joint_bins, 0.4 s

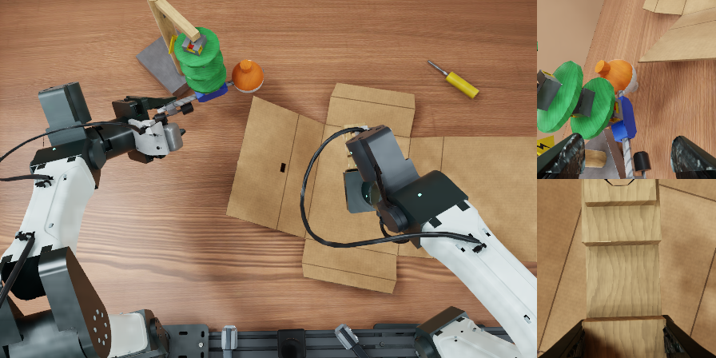R joints 30 74 52 -45 10 20, 269 -134 124, 44 6 -90, 12 -99 -1, 44. L joints 13 90 54 -16 55 93, 380 198 173, 54 -70 -46, -74 -14 -66, 47. Camera 20 2 890, 32 4 -95, -1 -100 -5

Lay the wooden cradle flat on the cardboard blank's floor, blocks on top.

127 121 93 149 150 165 0 135 167 179 66 117 123 126
